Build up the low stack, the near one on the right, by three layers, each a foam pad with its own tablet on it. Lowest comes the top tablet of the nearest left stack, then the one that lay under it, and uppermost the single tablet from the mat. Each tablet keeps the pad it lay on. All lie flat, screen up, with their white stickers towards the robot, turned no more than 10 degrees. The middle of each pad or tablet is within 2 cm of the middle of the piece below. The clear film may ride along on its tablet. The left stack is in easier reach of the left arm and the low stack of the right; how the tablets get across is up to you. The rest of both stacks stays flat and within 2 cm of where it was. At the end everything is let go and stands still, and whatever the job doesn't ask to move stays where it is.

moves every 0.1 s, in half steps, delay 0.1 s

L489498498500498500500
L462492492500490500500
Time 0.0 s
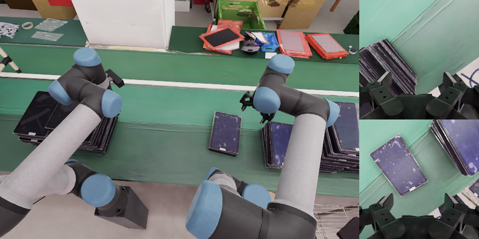C557 R583681376499600499572500430085 L426682385499600500571501429085

L422484481502480498500
L374476463502466498500
L336466441504454497500
L308460413506446497500
L298458387506440497500
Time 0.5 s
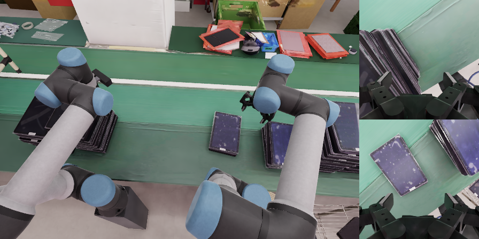C557 R583681376499600499572500430085 L410678381500600501581501441085

L302456366506436497500
L320460351506436497500
L346464350506442497500
L379470363506450499500
L416478391504462499500
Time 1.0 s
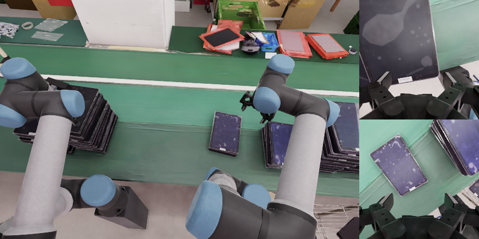C557 R583681376499600499572500430085 L385673363501600505594501466085

L449486426502474500500
L472492454502486500500
L486496476500492500500
L494498487
L499500492
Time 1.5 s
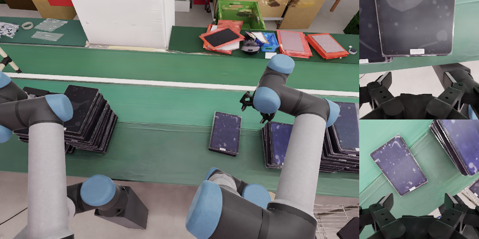C557 R583681376499600499572500430085 L376670352500600506598501479085

L499500496
hold
hold
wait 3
R512496500500484500500 L500512502
R522494498500468500500 L500524502
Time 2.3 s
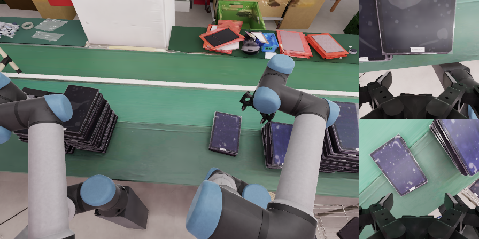C557 R583681376499600499572500431085 L376670351500600506598501480085

R534490498502454498500 L500536502500498500500
R542488497502444498500 L500544502
R546488496502438498500 L501548504500496500500
R548486496502436498500 L499550504
R548484498502436498500 L499552504
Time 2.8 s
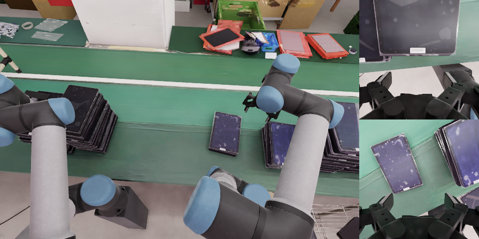C557 R587679376500600499586500449085 L376675352500600506598501481085

R548484498502436498500 L499552504500496498500
R548484496502436498500 L501554504
R548484496500434498500 L501554504
R548484496500434498500 L501554504
R548484496500434498500 L500554502
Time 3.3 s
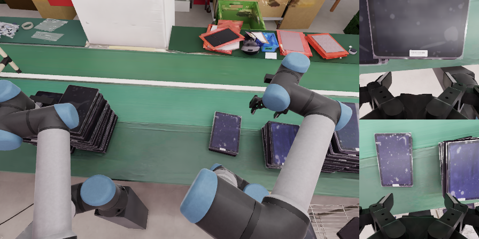C557 R595677375501600501599499484085 L376683352500600506599501483085

R548486496500434498500 L501550504
R548486496502434498500 L501546504
R550486497502434498500 L503536508
R550486497502434498500 L504526511
R550486497502434498500 L505518515
